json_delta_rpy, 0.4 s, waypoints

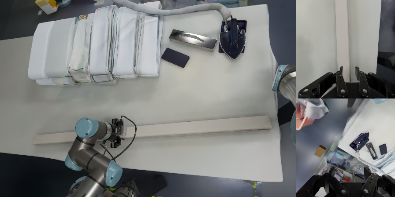R 380 -573 436, 49 2 -87, -3 100 0, 87. L 287 345 140, 0 0 -100, -88 47 0, 40. Camera 0 5 1058, 38 13 -92, -45 -84 -31

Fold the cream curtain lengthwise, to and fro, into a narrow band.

{"left": {"position": {"x": -0.7, "y": 0.7, "z": 4.1}}}
